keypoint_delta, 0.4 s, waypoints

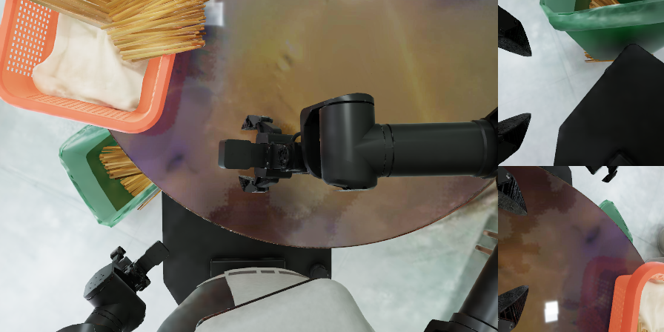R 9 933 -10, -43 90 3, 6 -1 100, 92. L -297 1290 -333, -10 99 -3, 63 4 -77, 76. Camera 1040, 3 100 -4, 100 -3 0

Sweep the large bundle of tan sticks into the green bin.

done
